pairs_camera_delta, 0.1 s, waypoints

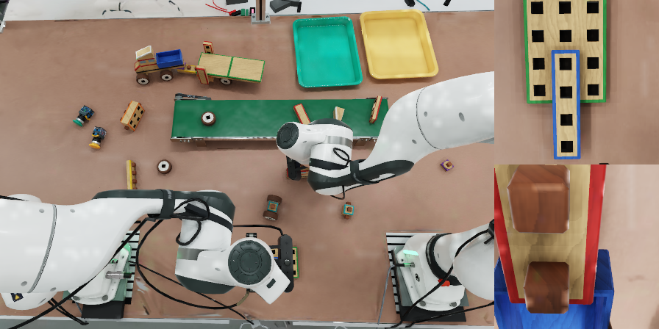R 291 7 999, 54 22 81, -7 -95 31, 53. L 15 267 804, 4 32 95, 0 95 -32, 53. Camera 1024, -4 -31 -95

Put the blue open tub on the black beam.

R: position x=+0 y=+4 z=+10 rotation rx=-0.4 ry=-0.8 rz=+0.6 grip=-40 | L: position x=+1 y=+0 z=+0 grip=+1
